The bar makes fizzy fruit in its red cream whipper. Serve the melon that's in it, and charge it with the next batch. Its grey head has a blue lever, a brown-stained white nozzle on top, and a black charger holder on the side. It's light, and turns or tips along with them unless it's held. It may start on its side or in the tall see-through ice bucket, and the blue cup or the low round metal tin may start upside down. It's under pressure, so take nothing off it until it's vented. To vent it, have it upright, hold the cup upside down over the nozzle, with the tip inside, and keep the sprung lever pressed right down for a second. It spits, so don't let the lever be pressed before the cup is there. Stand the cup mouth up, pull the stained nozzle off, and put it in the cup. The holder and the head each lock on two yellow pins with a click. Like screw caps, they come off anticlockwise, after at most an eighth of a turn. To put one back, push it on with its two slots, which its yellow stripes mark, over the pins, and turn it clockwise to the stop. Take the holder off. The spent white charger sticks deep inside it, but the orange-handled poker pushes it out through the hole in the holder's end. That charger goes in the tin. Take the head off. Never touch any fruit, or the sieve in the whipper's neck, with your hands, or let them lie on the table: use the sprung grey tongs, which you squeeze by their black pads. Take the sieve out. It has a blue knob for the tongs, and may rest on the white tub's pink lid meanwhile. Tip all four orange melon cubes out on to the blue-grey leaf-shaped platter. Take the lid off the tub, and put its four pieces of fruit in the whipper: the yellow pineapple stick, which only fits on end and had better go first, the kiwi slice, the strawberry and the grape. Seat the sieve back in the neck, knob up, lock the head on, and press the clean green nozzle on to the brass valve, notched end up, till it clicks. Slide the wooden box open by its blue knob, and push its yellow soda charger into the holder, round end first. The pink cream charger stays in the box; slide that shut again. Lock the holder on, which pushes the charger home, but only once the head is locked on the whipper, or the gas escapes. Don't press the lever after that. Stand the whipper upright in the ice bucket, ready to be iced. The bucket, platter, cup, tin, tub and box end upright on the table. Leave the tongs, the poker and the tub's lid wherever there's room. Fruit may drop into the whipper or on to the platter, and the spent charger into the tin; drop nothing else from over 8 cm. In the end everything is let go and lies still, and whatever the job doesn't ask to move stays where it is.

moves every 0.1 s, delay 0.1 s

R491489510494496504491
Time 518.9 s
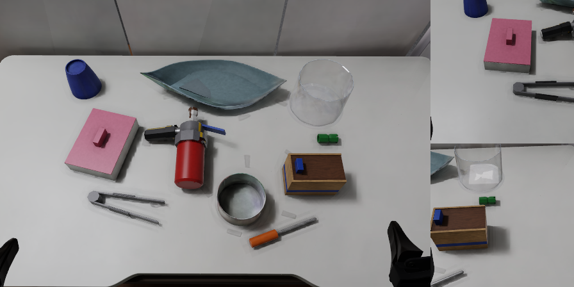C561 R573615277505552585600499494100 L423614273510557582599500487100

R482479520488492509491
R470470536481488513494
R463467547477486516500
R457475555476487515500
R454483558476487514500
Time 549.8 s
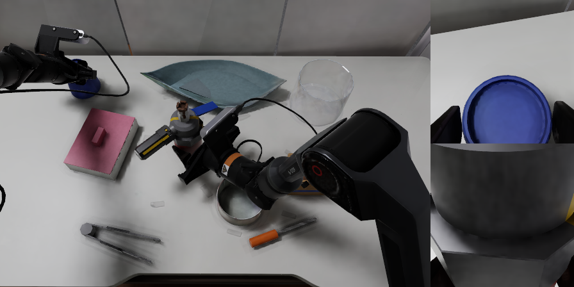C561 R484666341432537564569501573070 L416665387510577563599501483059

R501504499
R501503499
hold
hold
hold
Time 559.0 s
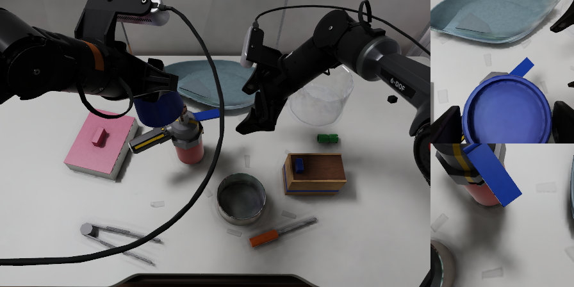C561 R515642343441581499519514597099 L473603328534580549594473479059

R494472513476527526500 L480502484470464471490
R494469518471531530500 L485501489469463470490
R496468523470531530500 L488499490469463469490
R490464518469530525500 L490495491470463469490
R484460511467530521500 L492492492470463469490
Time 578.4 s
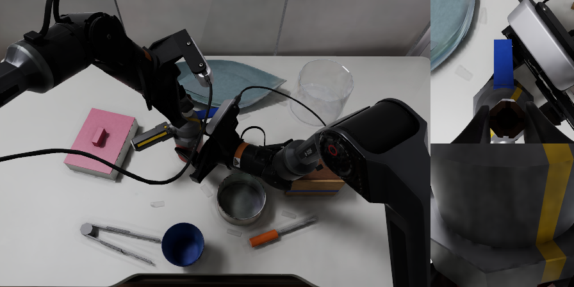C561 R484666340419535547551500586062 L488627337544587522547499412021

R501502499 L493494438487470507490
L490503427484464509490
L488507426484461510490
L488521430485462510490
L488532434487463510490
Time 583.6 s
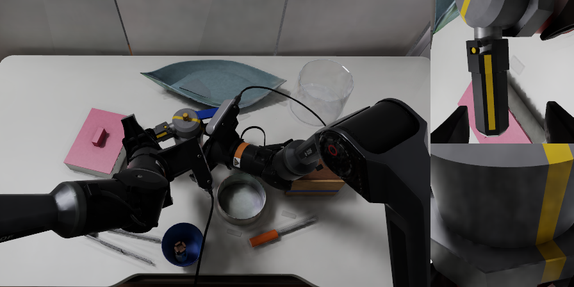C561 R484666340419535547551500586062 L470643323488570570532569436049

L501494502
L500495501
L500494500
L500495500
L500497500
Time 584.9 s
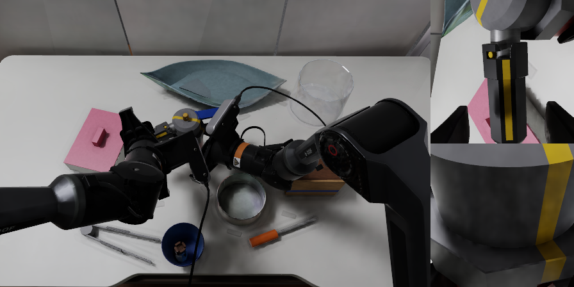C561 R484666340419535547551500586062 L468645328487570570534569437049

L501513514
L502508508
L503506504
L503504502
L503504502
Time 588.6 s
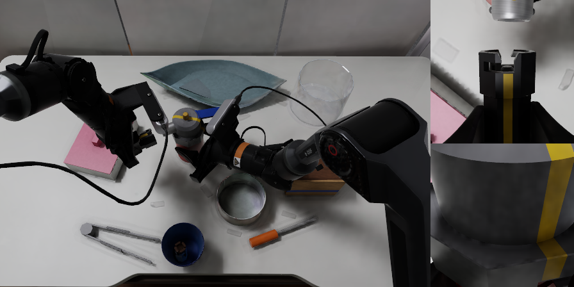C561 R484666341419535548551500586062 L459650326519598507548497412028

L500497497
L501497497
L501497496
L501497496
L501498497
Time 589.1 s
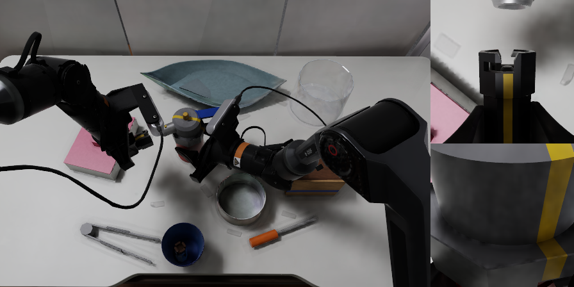C561 R484666341419535548551500586062 L458649326519598508547498412028

L501499498
hold
hold
hold
hold
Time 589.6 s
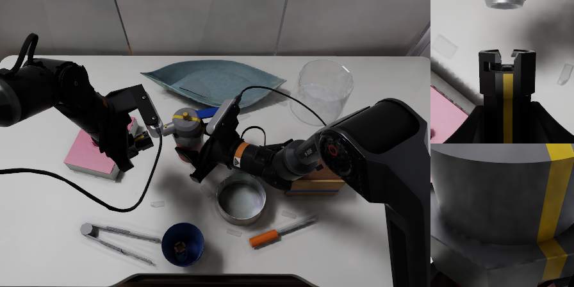C561 R484666341419535548551500586062 L459649325520598508546498411028

R500500500500500500532
R500500500500500500532
R498496501501500501521
R495484506504500505500
R494482506504500505500
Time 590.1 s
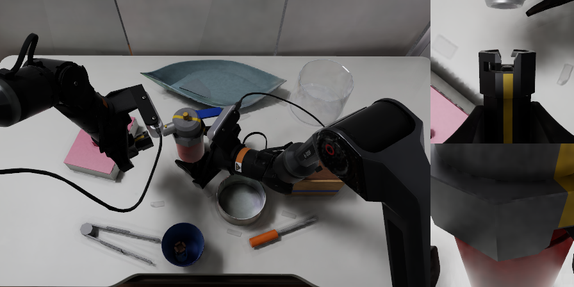C561 R486671339421541546551501586092 L459649325520598508546498411028

R494483506504500505500
R496486506503500504500
R497489505503500503500
R498493503
R508493496
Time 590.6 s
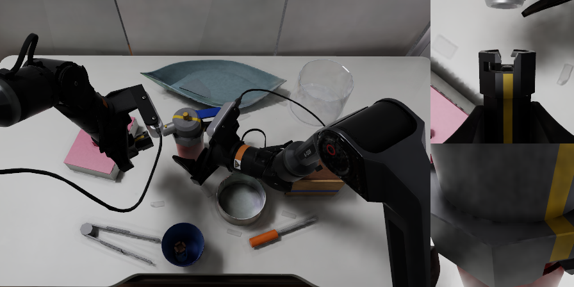C561 R485667340420536547551501586092 L459649325520598508546498411028

R517491491
R525487484
R530485481499500498500
R531481473499498493460
R531478466500497490460
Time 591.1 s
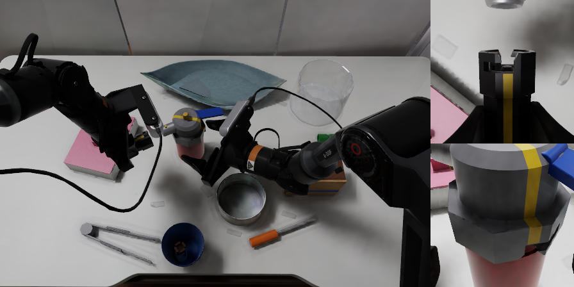C561 R492659335420535548551499586078 L459649325520598508546498411028

R533482456501496483460
R536487450501497478476
R538500454503496469489
R538511460506496462500
R538521461505493456500
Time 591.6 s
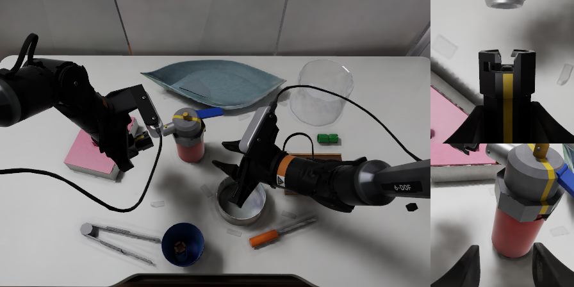C561 R505649320430554547543479588036 L459649325520598508546498411028

R541525459504491453500
R545524450498487454500
R544521451496488459500
R536517456492489469500
R535514449488485472500
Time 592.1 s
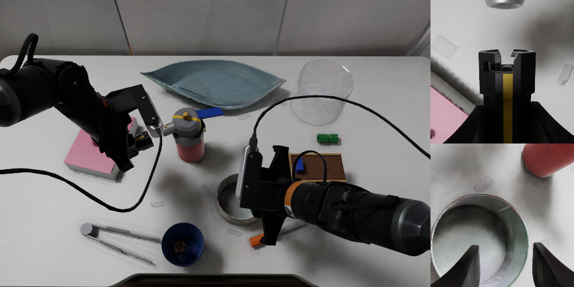C561 R519654304462582542510459591036 L459649325520598508546498411028

R535512437484482473500
R527517445485482475500
R519524460487484477500
R507535479489486479500
R499545490490486479500
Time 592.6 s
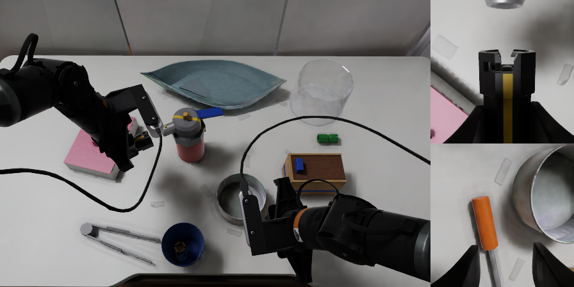C561 R527660287481596521479475595036 L459649325520598508546498411028

R498534496494490484500
R500519497497494491500
R502508497498498496500
R503506497498499497500
R504505497498500497500
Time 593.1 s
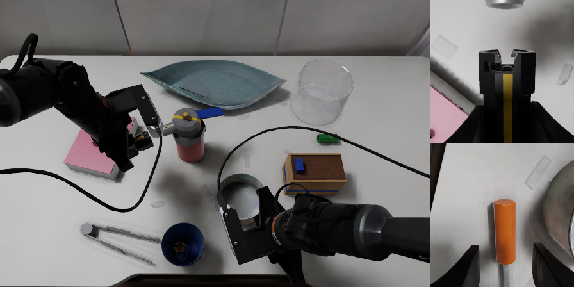C561 R526667286491598516469482593036 L459649325520598508546498411028

R504505497498500497500
R503504497
R503503498
R502502498
R502501499
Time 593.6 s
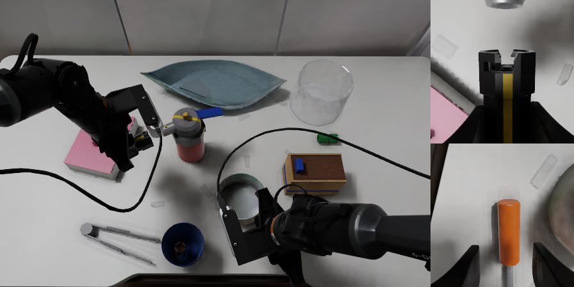C561 R526668286492599515468484593036 L459649325520598508546498411028

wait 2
R500508502
R499515505
R499522507500499501500
R497526509
R498522507
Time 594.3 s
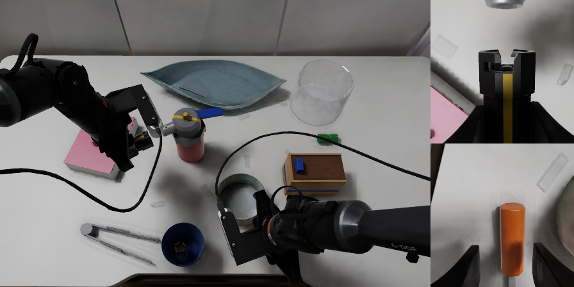C561 R526674287493599514466485593036 L459649325520598508546498411028

R500518504
R502511502
R503506500
R503503499
R503502498
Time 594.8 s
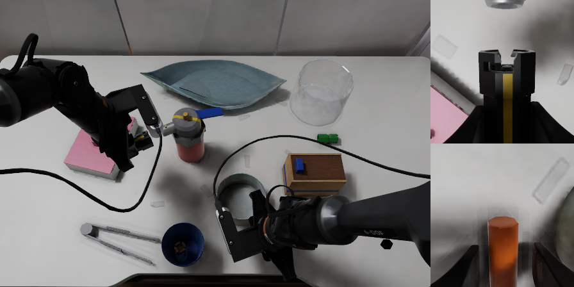C561 R525678289492599514466484593036 L459649325520598508546498411028

R504502498500500500474
R504502498500500500474
R503501499500500500486
R502501499500500500492
R502501499500500500492
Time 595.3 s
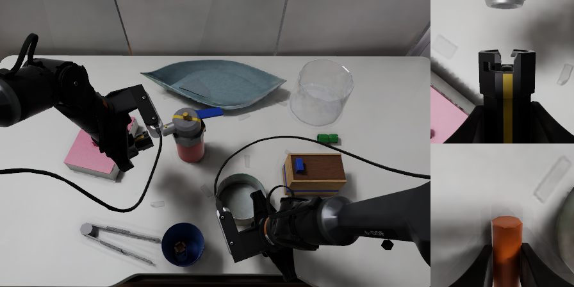C561 R525678289492599515467484593018 L459649325520598508546498411028

R502501499500500500492
R502501498
R502501498
R502501498
R502501498
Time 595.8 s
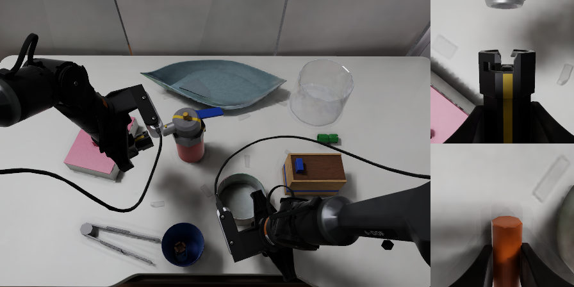C561 R525678289492599515467483593018 L459649325520598508546498411028

R502501498
R502501498
R502501498
R502501498
R504488498 L499502524503485498490
R505475497499499499490 L497505548506470496490
R513455493498498496490 L496507567508458495490
R519441489496499494490 L495507575509454494490
R523431486496498493490 L496505552506468496490
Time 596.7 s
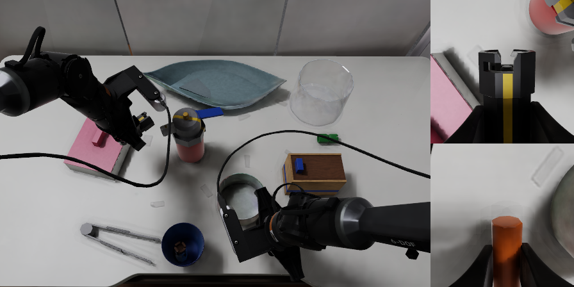C561 R529667288495599514465485593018 L458651341519596522576500435028

R526427483495498492490 L498502529504483498490
R526431482494498492490 L499500511502495500490
R524436482494498492490 L500500506
R506459486495499496490 L501500506
R490479491495501499490 L501500506
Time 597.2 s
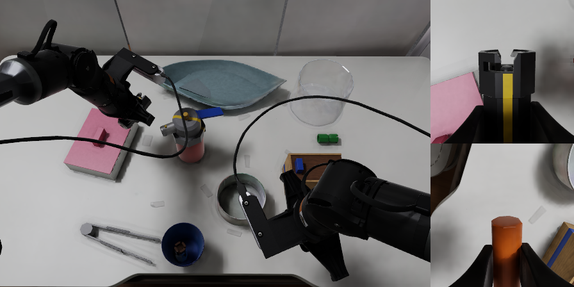C561 R538642283507599508463496593018 L457652347517595527585500447028

R461499496495506504490 L501500505
R439511499494510506490 L501499503
R425518500494513507490
R418520502494514509490
R425517503495514509490
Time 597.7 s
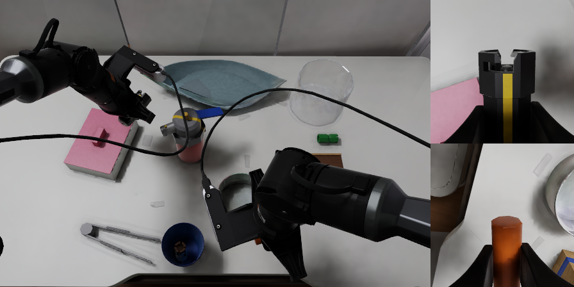C561 R517647283504600500473501596018 L457652349516595528585501447028

R432514503495512509490
R458498517499511516490
R480484532504511523490
R498468551509512531490
R507458564512512537490
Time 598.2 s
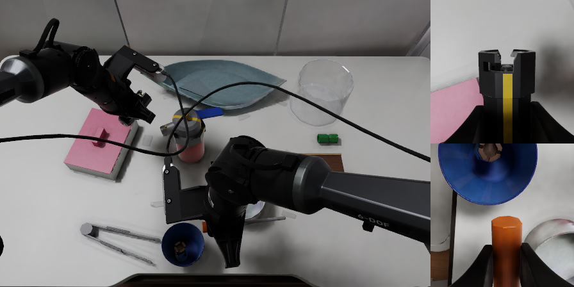C561 R503648292482598501491497600018 L457652348516595528585501447028

R510455567514511539490
R511454566514511538490
R497461547511509529490
R483467530508507522490
R456471512503506515490
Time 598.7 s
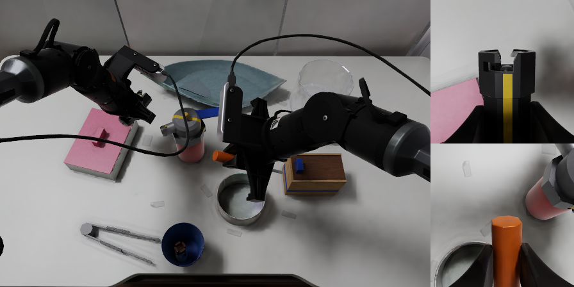C561 R505635315444580519511484598018 L457652348516595528585501447028

R437471504499506511490
R422470499497507510490
R419471497496507509490
R427473497496507508490
R434475498497506507490
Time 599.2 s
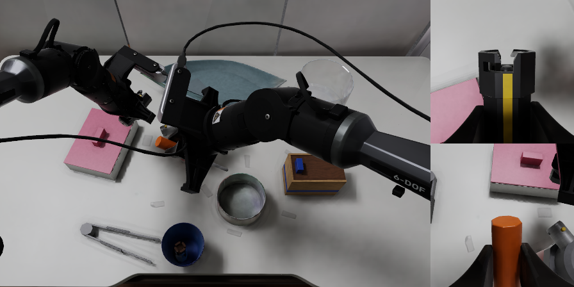C561 R476626314437575520520490598018 L457652348516595528585501447028

R458481500499504505490
R478487501500502504490
R492491501
R496491501
R496491501
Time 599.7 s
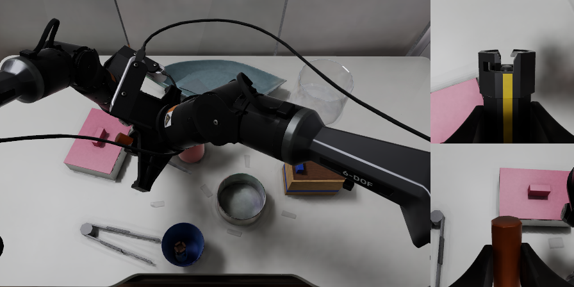C561 R467624314436574521523493597018 L457652348516595528585501447028

R496491501
R497492501
R498493501
R498495500
R499496500
R499497500
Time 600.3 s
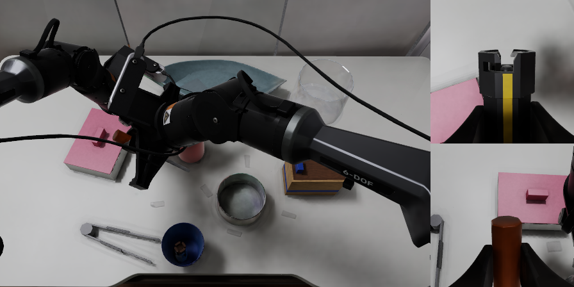C561 R466623314435573522524492597018 L457652348516595528585501447028

R500498499
hold
hold
R515497508511503499490 L481496492507503504490
R531495516521506498490 L462492485513506508490
R542490515531504500490 L450489479517507510490
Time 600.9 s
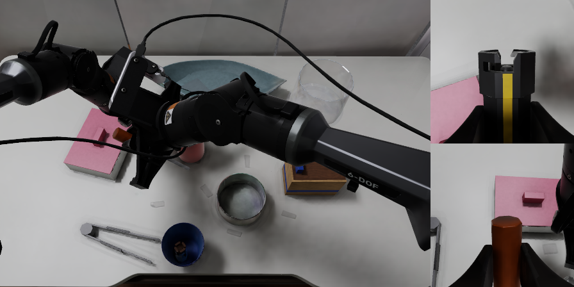C561 R469621316435570530526484595018 L454651346515594532583506445028

R545486510536501502490 L446486479517508510490
R538485488535491506490 L471481473500502503490
R528485473531487508490 L496477466482496496490
R516491473520486506490 L506483473481495494490
R511497457515480506490 L517479463471491490490
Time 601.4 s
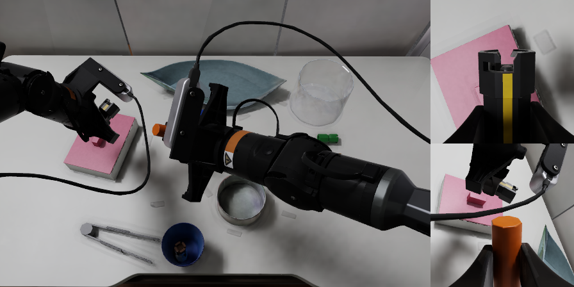C561 R484614313427546551523445581018 L444644336512595529582508443028

R511503441512474506490 L524474454462489487490
R513512426508470505490 L531481450463485484490
R515517421505469503490 L534494449468482483490
R517522422500471501490 L539518456483475482490
R520526423498472499490 L546536459494470481490
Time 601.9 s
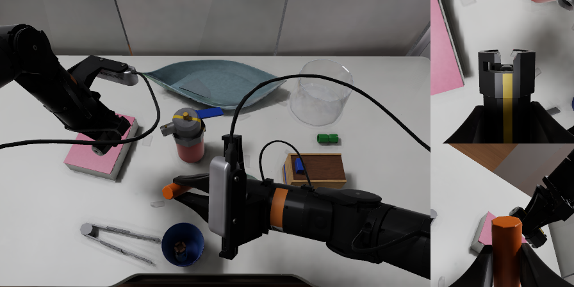C561 R489616286409533524497436577018 L455639320529596497589472465028

R521528430496475497490 L553542460497469481490
R522527437495478497490 L557539465497469480490
R515519460496487497490 L565525467483478480490
R509512480497494497490 L571514467470486479490
R504508494498499498490 L576506465459495478490
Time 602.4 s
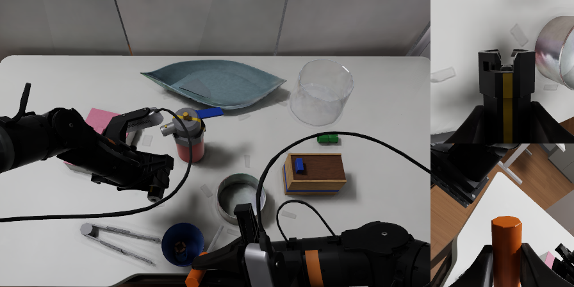C561 R495622265406534499477438575018 L480653305552585497585448504028

R503508497498500498490 L580501462454501476490
R503508497498499498490 L575496463455503476490
R503507498498500498490 L568494465458504477490
R502506498 L543493476473502484490
R502505499 L521492486486502490490
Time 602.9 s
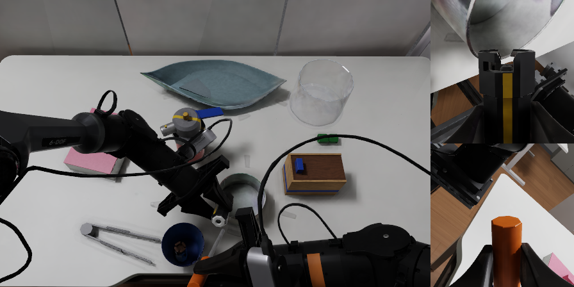C561 R495623264406535498476439575018 L508656293572555457569439538028

R501504500 L507492493495501495490
R501503501 L502493496498501496490
R500502501 L502494496498501497490
R500501501 L501494496498501497490
L501496496498501498490
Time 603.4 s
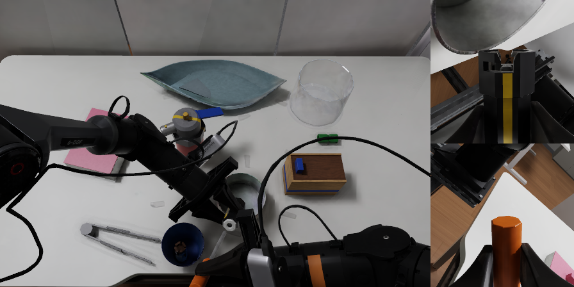C561 R496623263407535498475439575018 L510655292574551455567438540028

L500497497
hold
hold
hold
hold
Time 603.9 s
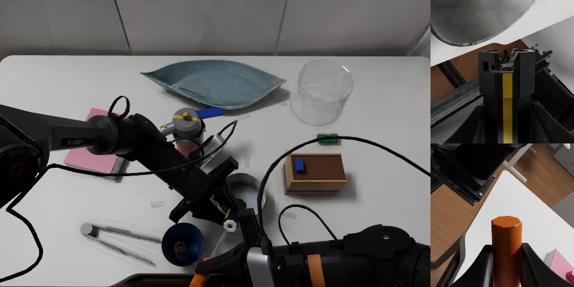C561 R496624264407536499476439576018 L510654292574549454567437540028

R502501502501499500490
R505502503501498501490
R504501502
R505502501
R506503501501497501490
R506504501502497501490
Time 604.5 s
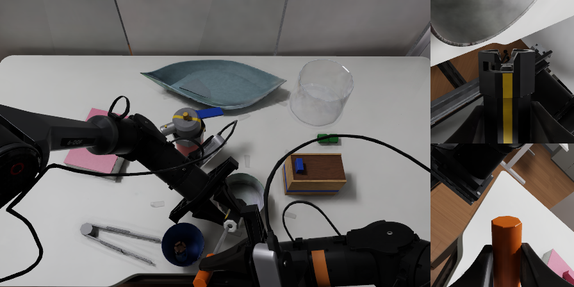C561 R497623265406535498476438575018 L510654292574549454567437540028

R504504500502497501490
R503506500
R502507501
R502508501
R501507501
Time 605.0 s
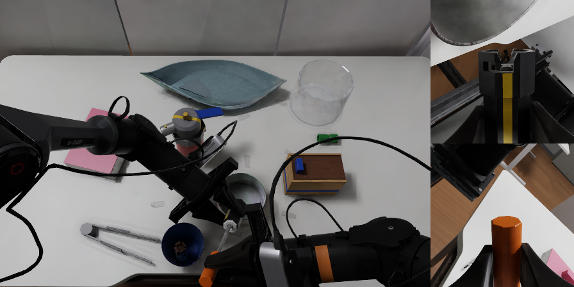C561 R499626266406535497474437573018 L510654292574549454567437540028

R501506502
R501505505
R502504507
R502503507
R503505508
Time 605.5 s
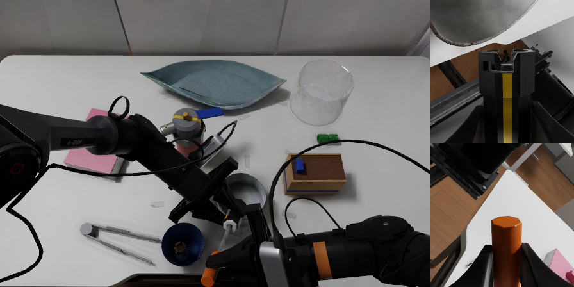C561 R499628267406534495474437573018 L510654292574550455567437540028

R503507509
R504508509
R504508508
R504508508
R503508506
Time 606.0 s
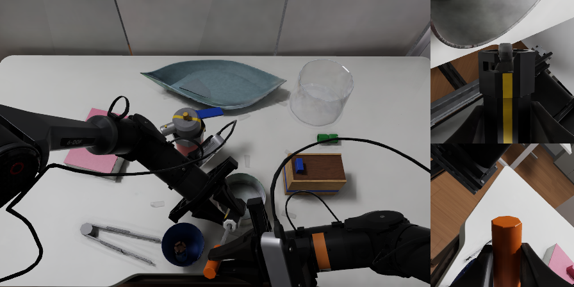C561 R500630270406534496474438574018 L510654292574550455567437540028

R504508506
R504509507
R504508507
R504508507
R504508507
